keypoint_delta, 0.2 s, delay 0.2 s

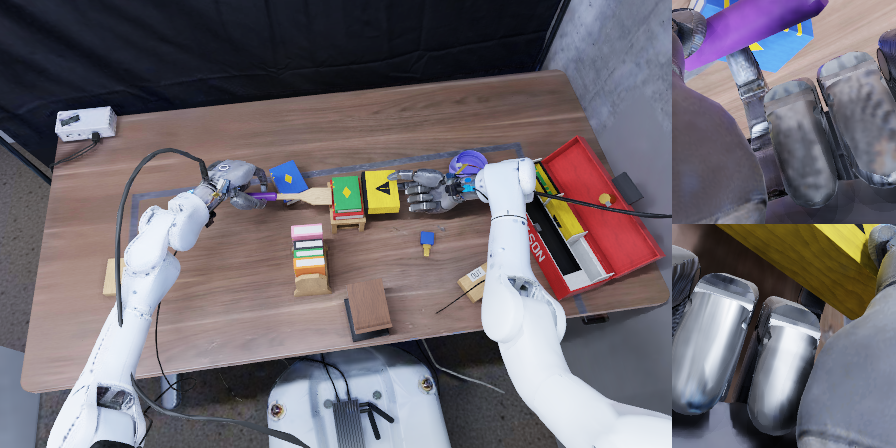R 131 938 567, -100 0 4, 0 -100 0, 28, tips -52 -146 239, -49 -184 239, -25 -147 137, -3 -149 134, 15 -155 126. L -167 925 521, 24 97 4, -13 -1 99, 14, tips -67 155 224, -70 181 226, -35 153 129, -16 156 127, 5 164 120. Camera 1038, 0 90 44, 100 0 0

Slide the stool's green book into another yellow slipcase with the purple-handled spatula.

R500501499500473500500529500t500500500i500500500 L511500501503500486499500514t500499500i500499500
